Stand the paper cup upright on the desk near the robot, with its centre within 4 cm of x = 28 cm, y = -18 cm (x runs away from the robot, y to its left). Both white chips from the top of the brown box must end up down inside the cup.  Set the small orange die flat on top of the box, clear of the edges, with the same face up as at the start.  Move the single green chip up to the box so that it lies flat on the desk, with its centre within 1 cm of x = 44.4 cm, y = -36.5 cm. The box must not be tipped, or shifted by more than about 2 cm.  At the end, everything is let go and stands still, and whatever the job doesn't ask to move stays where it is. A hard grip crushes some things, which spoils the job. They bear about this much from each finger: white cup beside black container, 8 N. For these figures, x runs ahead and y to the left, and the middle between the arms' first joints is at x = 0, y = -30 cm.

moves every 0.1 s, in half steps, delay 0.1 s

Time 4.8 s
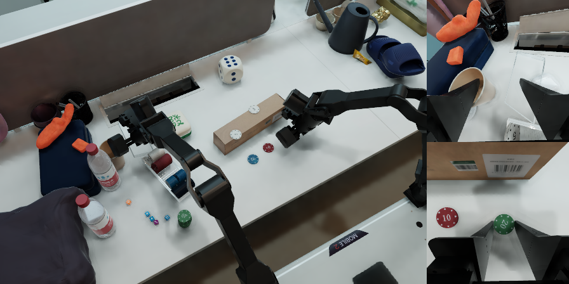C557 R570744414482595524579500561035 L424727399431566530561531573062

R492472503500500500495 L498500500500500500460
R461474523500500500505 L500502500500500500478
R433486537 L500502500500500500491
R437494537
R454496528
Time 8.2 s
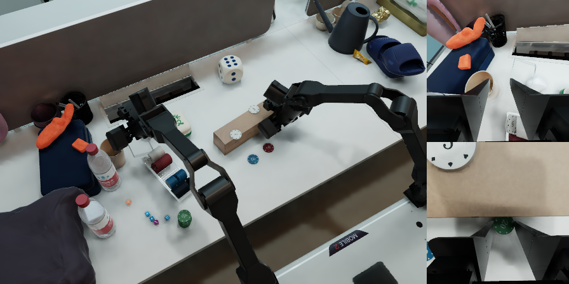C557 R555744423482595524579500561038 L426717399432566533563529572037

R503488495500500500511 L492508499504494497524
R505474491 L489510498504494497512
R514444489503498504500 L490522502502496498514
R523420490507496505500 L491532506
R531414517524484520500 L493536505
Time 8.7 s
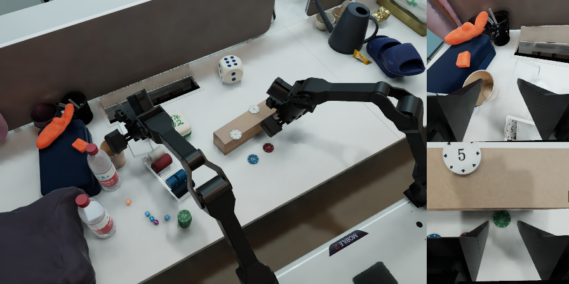C557 R557736421481595525579500562051 L424721399432566531560526575067

R536424545540474534500 L493532505
R537436565548470543500 L496520503500498500460
R537442565546470545500 L498508500500498500460
R528458546532476535500 L500502500500500500460
R519472531520484523500 L500500500500500500475
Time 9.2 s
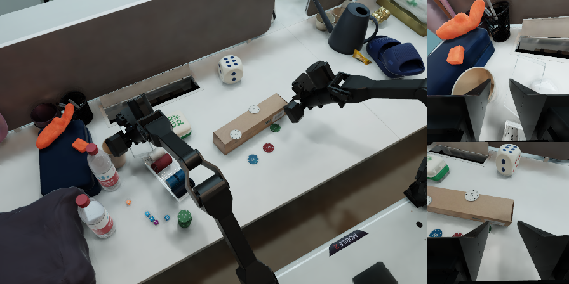C557 R565720434446572544563500577051 L423726400432566531560526576021

R506486511508492511500
R503496504
hold
hold
hold
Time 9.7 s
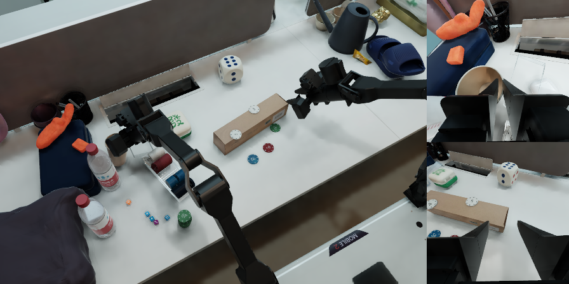C557 R567717436439565545559500581051 L423726400432566531560526576005

hold
L500488500
L500476498
L506458499
L512444500
L518454499
L520470499
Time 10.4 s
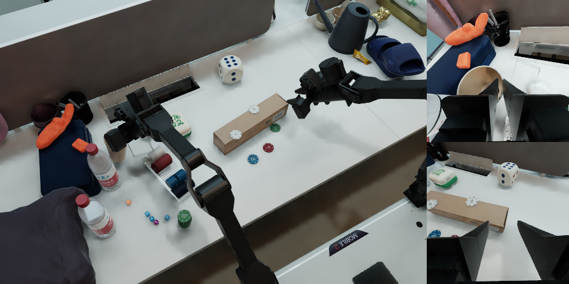C557 R567717436439565545559500581051 L424718400432567531560526576005

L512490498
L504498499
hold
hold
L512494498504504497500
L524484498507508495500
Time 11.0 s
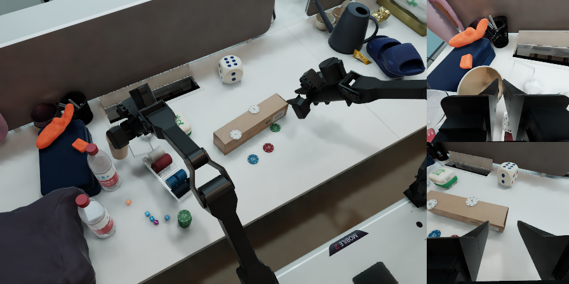C557 R567717436439565545559500581051 L427715400432567531560526576005

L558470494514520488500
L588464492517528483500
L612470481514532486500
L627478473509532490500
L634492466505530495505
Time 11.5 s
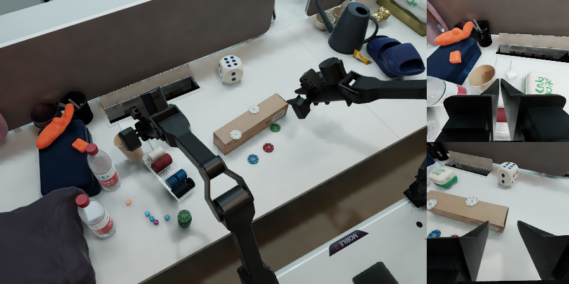C557 R567718436439565545559500581051 L446708397447569550575510565002

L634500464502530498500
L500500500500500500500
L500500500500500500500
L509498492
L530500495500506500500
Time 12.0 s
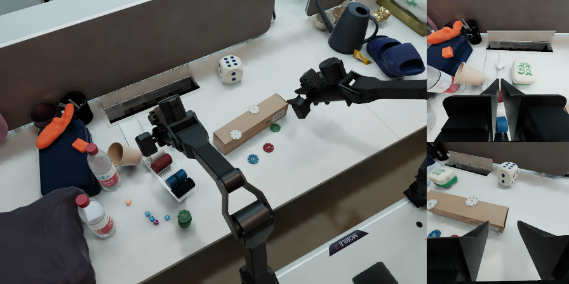C557 R567718436439565545559500581051 L460706392454568556582508557003

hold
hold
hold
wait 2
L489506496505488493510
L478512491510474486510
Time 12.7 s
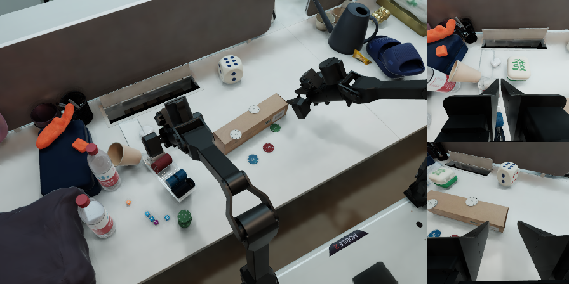C557 R567718436439565545559500581051 L463707392455569557583508556005

L463518484519456481522
L454524481523444478516
L452524480527440477526
L452524480529442479514
L448530480530442483526
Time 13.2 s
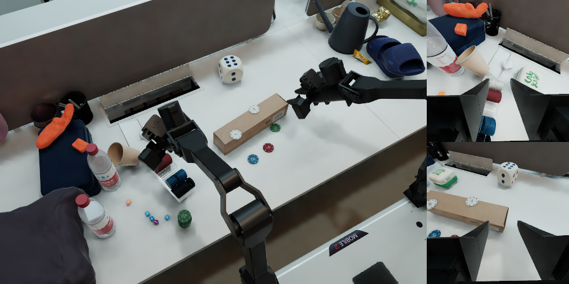C557 R567718436439565545559500581051 L453711388444567548552484584045

L444540481530442485513
L439558486524448488521
L434570493520456489509
L449560496513470492511
L467540497509482494500
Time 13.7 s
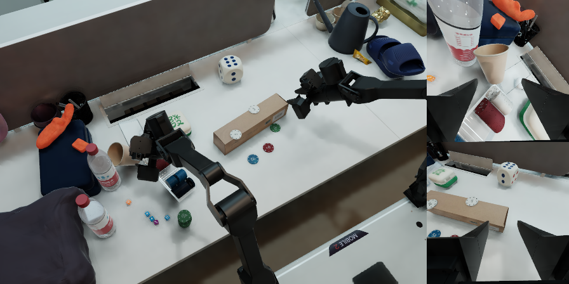C557 R567718436439565545559500581051 L438724384433566534509462592078

L486516500504492499500
L494506501
hold
hold
hold
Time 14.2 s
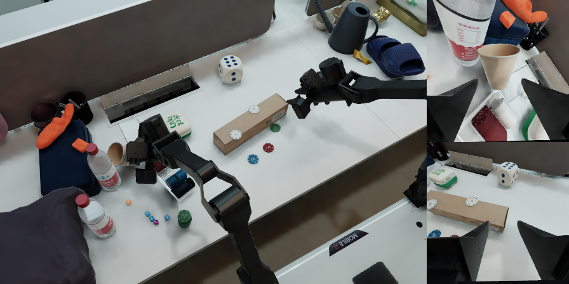C557 R567718436439565545559500581051 L435727384431565532503459591079

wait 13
L491508506
L479516510
L466526514498496500500
L461532519
L466526516498496502500
L475520508
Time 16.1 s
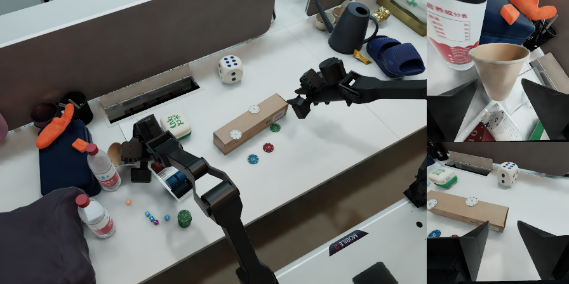C557 R567718436439565545559500581051 L429733387431566530501460592079

L488510504500498502489
L496504501500500500489
hold
hold
hold
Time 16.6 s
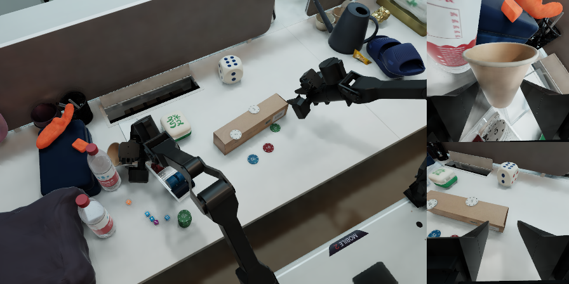C557 R567718436439565545559500581051 L427735388430565529501460592069

hold
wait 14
L500500500500500500505
L500500500500500500505
hold
hold
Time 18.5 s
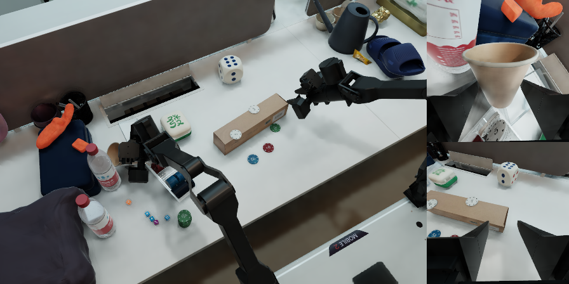C557 R567718436439565545559500581051 L427735388430565529501460592072

hold
hold
L500500500500500500493
L500500500500500500493
hold
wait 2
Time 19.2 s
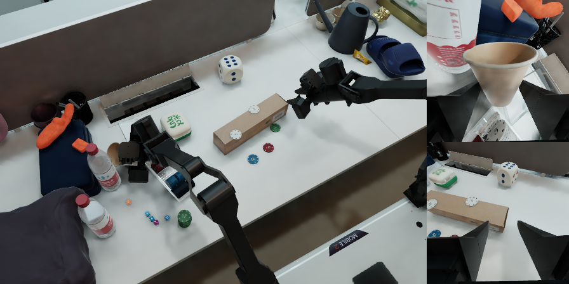C557 R567718436439565545559500581051 L427735388430565529501460592064

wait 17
L500500500500500500507
L500500500500500500507
hold
hold
hold
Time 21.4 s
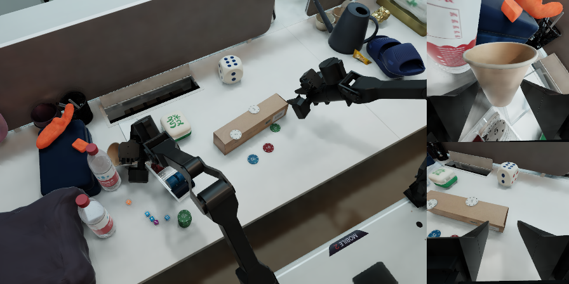C557 R567718436439565545559500581051 L427735388430565529501460592071

hold
hold
hold
L500500500500500500491
L500500500500500500491
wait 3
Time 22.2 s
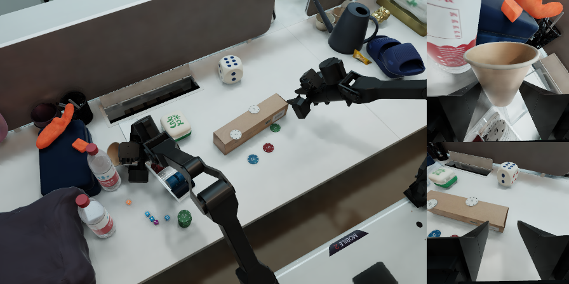C557 R567718436439565545559500581051 L427735388430565529501460592062

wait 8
L500500500500500500507
L500500500500500500507
L500500500500500500505
hold
hold
hold
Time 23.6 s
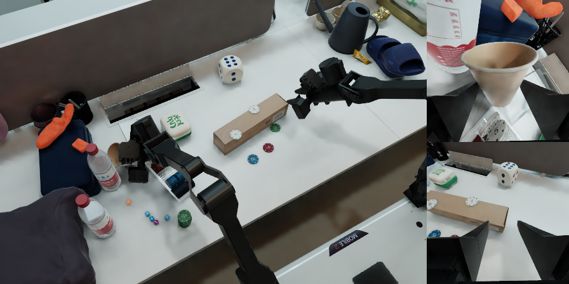C557 R567718436439565545559500581051 L427735388430565529501460592070

L500500500500500500490
L500500500500500500490
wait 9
L502488502
L503478504
L509462505498504500500
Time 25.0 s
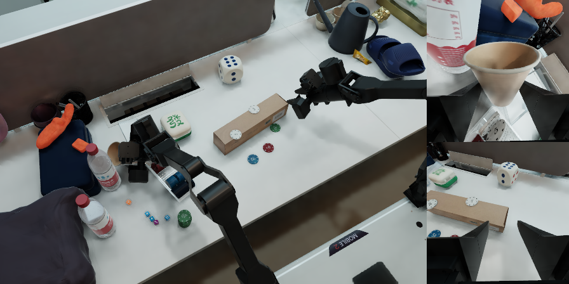C557 R567718436439565545559500581051 L427734388430566529501461592061

L513452506496508501500
L515456506494510501500
L513464504496510501500
L506482501
L500492502
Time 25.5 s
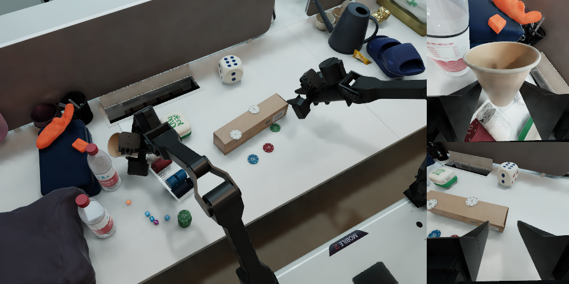C557 R567718436439565545559500581051 L430725390432566531507463593061

hold
hold
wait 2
L512492498495506505500
L522480496491514508500
L551466492486530514500
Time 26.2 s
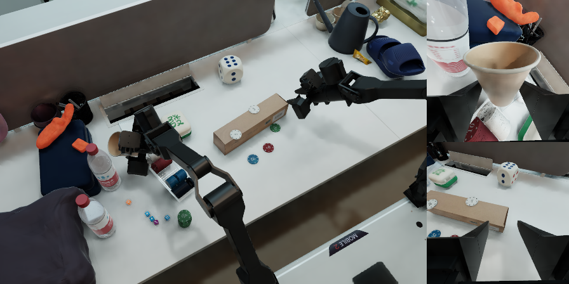C557 R567718436439565545559500581051 L431723390432566532510465593061

L573458488483542521500
L595470484486548523500
L609488484489548518500
L614502481490546516500
L618508480492546515500
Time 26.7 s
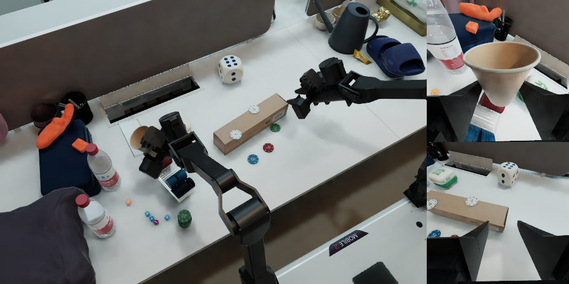C557 R567718436439565545559500581051 L452717386437560550548480585061

L618510480496546515500
L620510478496546515500
L620508478499546516500
L620508478501546516500
L620508480501546516500
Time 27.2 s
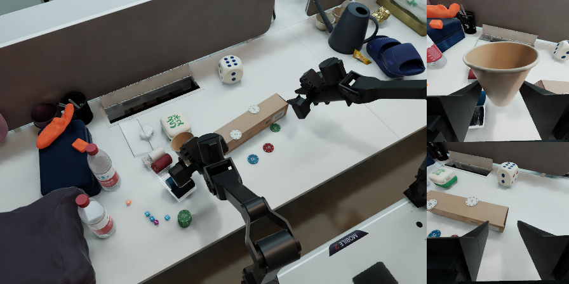C557 R567718436439565545559500581051 L482718381454554570580490559061

L620510478500546514500
L620508478502546514500
L618508478504546513500
L614516479506546513500
L608524478508544511500
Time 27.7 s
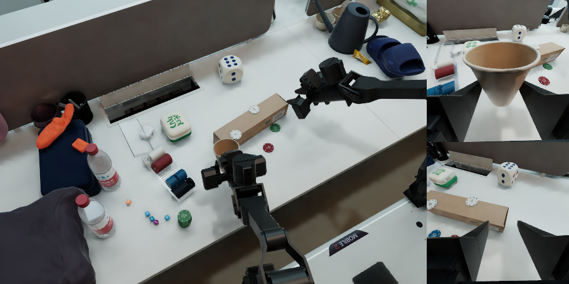C557 R567718436439565545559500581051 L512720375480548585597500523061

L594536482507538507500
L583546484509532505500
L566552485509526503500
L557556487506522501500
L531544493504512499500
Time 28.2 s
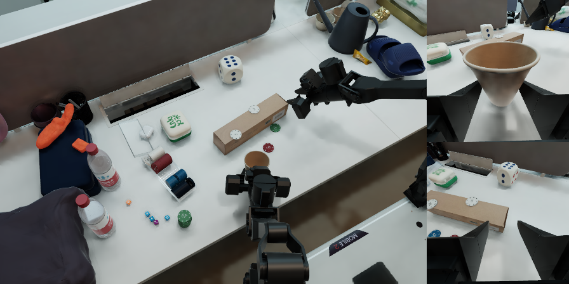C557 R567718436439565545559500581051 L533731371504542591600504494061

L512532496
L502516498
L502506500
L500500500
hold
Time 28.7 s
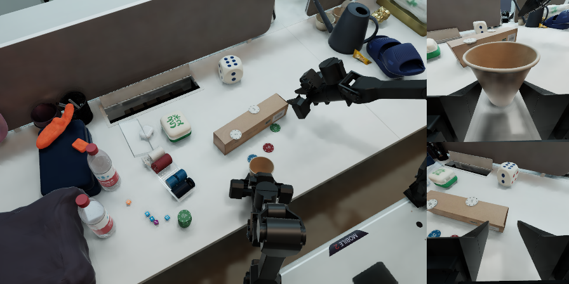C557 R567718436439565545559500581051 L536736370507540591599504490061

hold
hold
hold
L500502500500502500512
L500504500500502500512
L500502500500500500521
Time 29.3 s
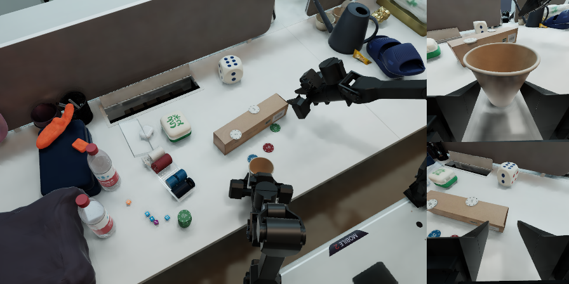C557 R567718436439565545559500581051 L535736370508540591599504490070

L500500500500500500511
L499486492496500501508
L497474484492500501500
L498448478486500500500
L500428476484500499500
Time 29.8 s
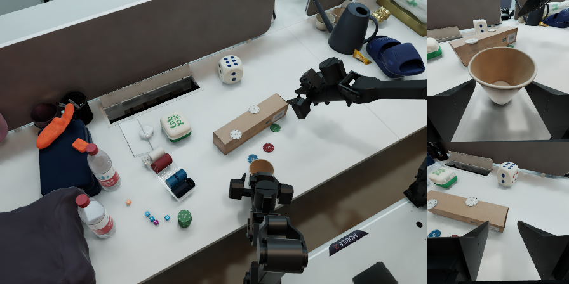C557 R567718436439565545559500581051 L535732368507543590599504490086

L497416480483498497500
L496416487485496496500
L485440521491488495493
L476472549493480497493
L459498586498466498485
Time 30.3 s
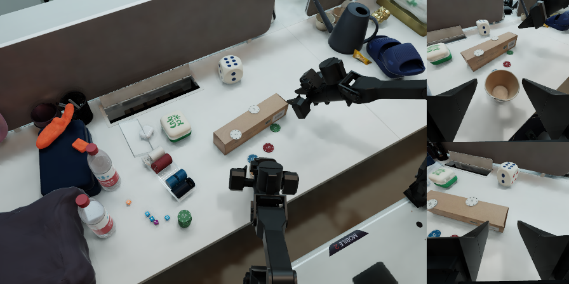C557 R567718436439565545559500581051 L533716368504554584600501494078

L451512609498458498492
L450516612498458498483
L452514603498460498500
L467510570498472498489
L479504546500482498505
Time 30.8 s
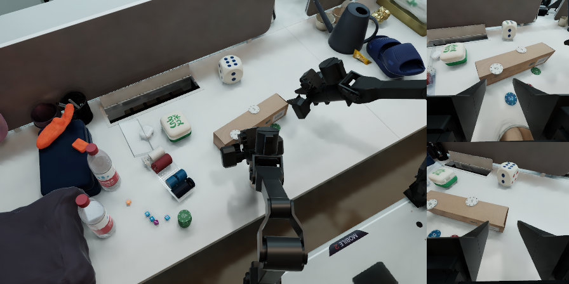C557 R567718436439565545559500581051 L522718392477556579596501527052

L491504520500492500500
L499502508500498500505
hold
hold
hold
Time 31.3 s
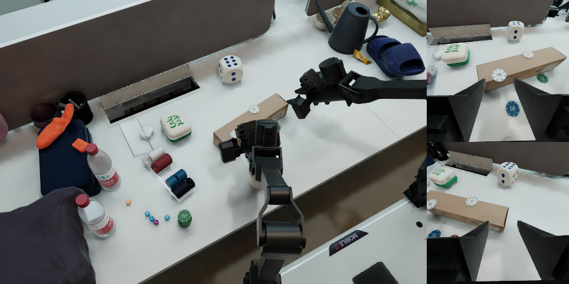C557 R567718436439565545559500581051 L521719396473557578595501532051

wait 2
L496506511
L493514519
L487526533
L487536543
L489532532
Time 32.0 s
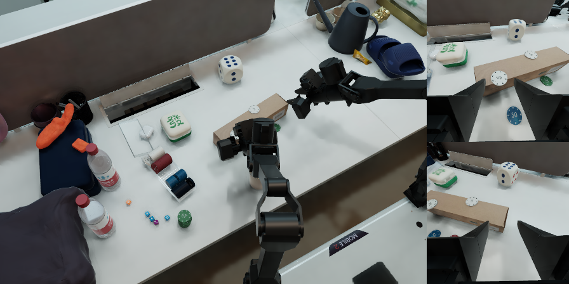C557 R567718436439565545559500581051 L519723401473557578595501532051

L497526517
L501516504502500500479
L500506500502500500479
L500502500500500500490
hold
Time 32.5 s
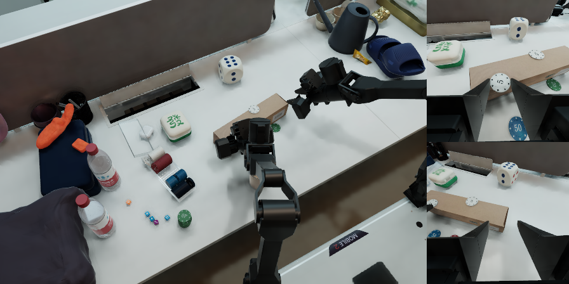C557 R567718436439565545559500581051 L518727404473556578594500533034

hold
hold
L500502498500500500506
hold
hold
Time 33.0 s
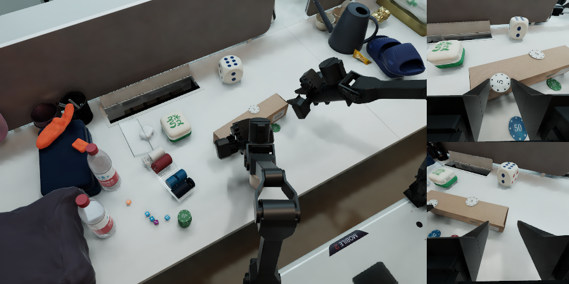C557 R567718436439565545559500581051 L518727404473556578595500533035

hold
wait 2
L502486498
L503472495
R488500498502502502500 L509446478489498496500
R472502490503502504500 L514424463481496493500
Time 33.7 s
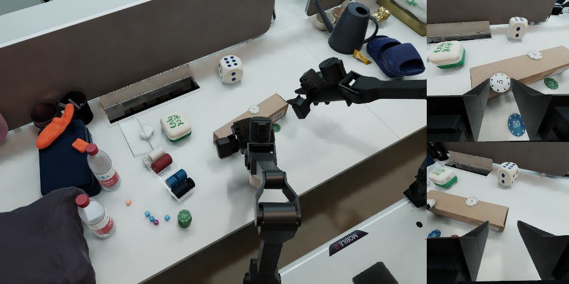C557 R567718436439565545559500581051 L518724403473557577595500532035

R440506478506502509500 L530440436459494485500
R414506468508504513500 L541470418441490475500
R400508460508504513500 L546488409434488470500
R400506462508506513500 L547496407432488469500
R431504473506504509500 L546498411434488468500
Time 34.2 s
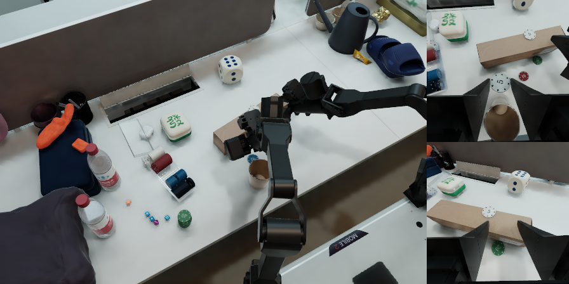C557 R548719429435557550561500579051 L527714385482588543592500539035

R457502483503502506500 L546496411434488468500
R481500495 L534498434451492476500
R492502499 L523496456469494483500
L511498482487498492500
L505500495
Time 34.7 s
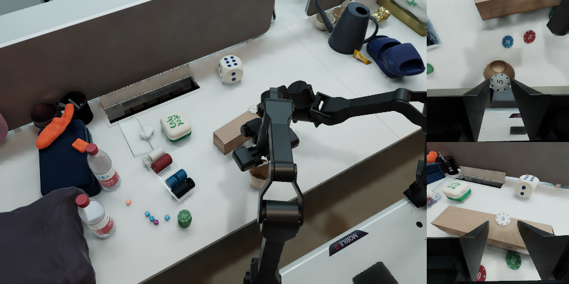C557 R540720426434554552562500578051 L535713368499600501589500546035

hold
hold
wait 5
R495506505 L500514500
R488510514 L500528498
R478522524 L502546500
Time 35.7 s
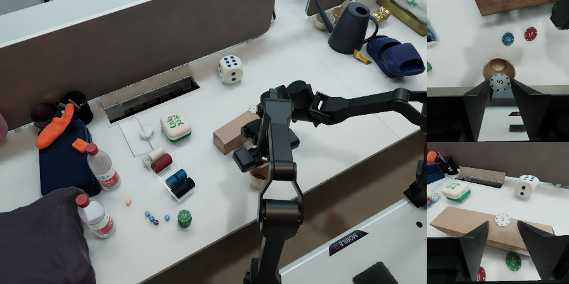C557 R540721427434554553563500578051 L536715367500600500589500546035

R472532527 L502554500
R479530520 L500548500
R489524510 L500540500
R497512505502500500478 L500520502500500500514
R498504500502500500478 L500508500500500500506
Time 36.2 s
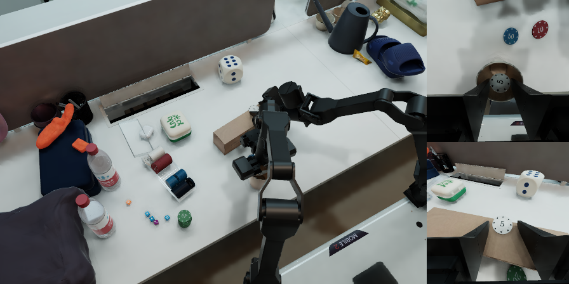C557 R535727431434554553563500578046 L536726367500600501589500546036

R500502500500502500490
hold
hold
R500500500500500500495
R500502500500500500505
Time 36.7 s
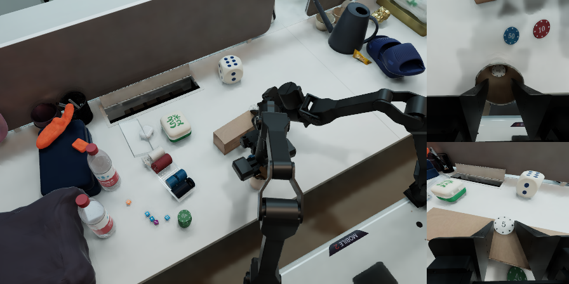C557 R535727431434553553563500578035 L536726367500600500589500546038

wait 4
L500496502500500500492
L500494500500500500492
L500482500
L500472498500500500506
R504486497 L489444496500496500500
R505470495 L477426494502492502500
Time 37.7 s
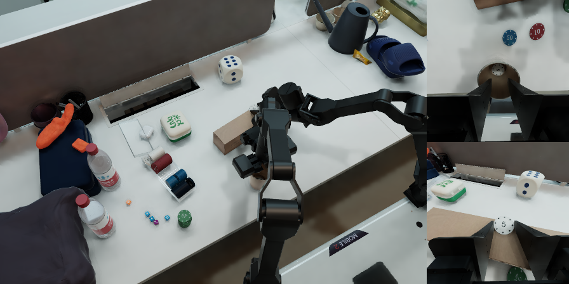C557 R535727431434553553563500578035 L536722368500600501589499547029

R509448470497494494500 L438448490507480505500
R512434447492490489500 L404484481509470507500
R509454405484480478500 L370512477511462508500
R506480375479474469500 L360518475512460510500
R503496358478470463500 L354520474512458512500
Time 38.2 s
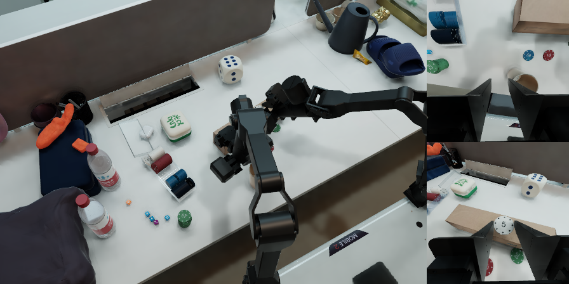C557 R538716418437565543556499583035 L514715364494600507575500566029

R504498355479468461500 L355518471511456514500
R505498357481468459500 L356516473511456514500
R505496357483468458500 L353516472511456514500
R506496367486472462500 L354518474509458515500
R506498379490474463500 L353520472507456517500
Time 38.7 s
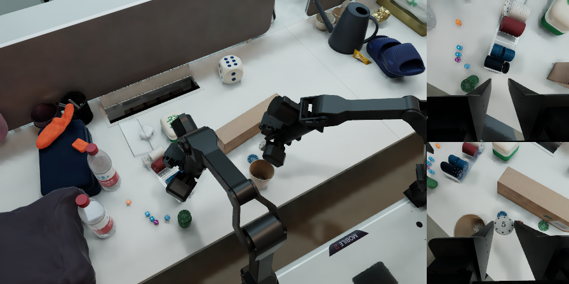C557 R539715382457589515531499595035 L477719357478597512546500589029

R504498416494482475500 L358528473505458517500
R504498449495490485500 L360538473505458515500
R501498480499496494500 L374552476504462513500
R499496492 L387558480504466513500
L425546488502478510500
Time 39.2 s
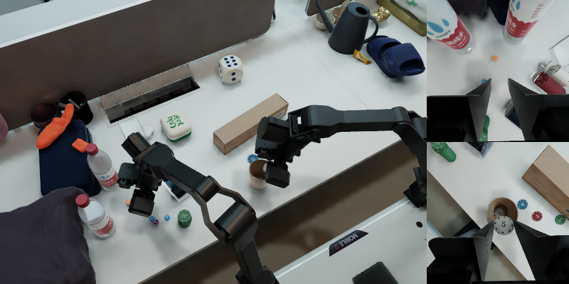C557 R540715366471595506520500598035 L443729351462593505512500599029

L452532492499486506500
L481514497
L494506499
hold
hold
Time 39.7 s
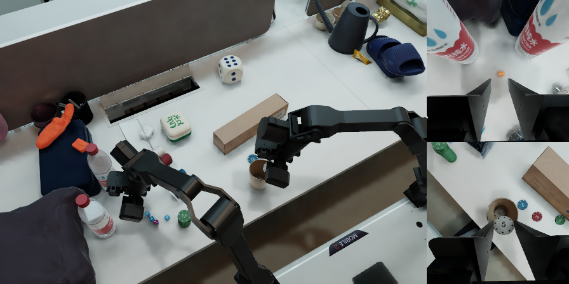C557 R540715366471595506520500598035 L435735349458591501504500600029

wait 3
R486506502 L492510503501512504500
R471508509 L487520506502524510500
R469528509 L485534505502526512500
R479548508 L485540507502524510500
R490554504 L490538504501512504500
R496546501 L496532503
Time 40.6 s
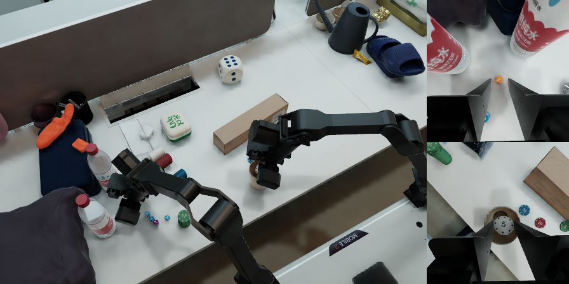C557 R535721368471595507520499598035 L432741351453588510520499598029

R500524498498500500514 L498518500500500500479
R500508500498500500505 L500508500500500500479
L500502498500500500490
hold
hold
